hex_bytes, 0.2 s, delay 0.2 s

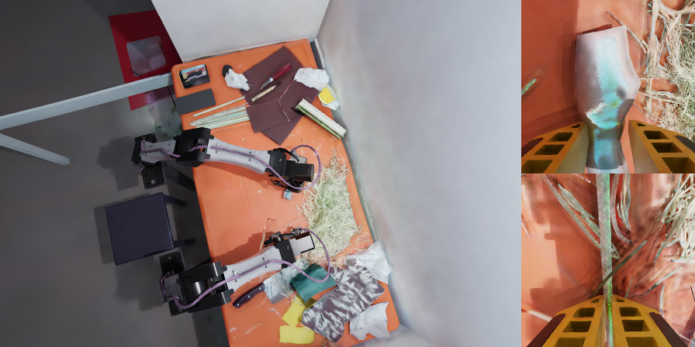R 62 1064 -71, 1 100 -1, 53 -1 -85, 4. L 119 1049 155, 31 94 -14, 85 -34 -39, 33. Camera 1067, 0 98 19, 100 0 0

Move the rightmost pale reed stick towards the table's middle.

80B80077A7FD8157FDFFF7EE8186C881C7F87FDFFF
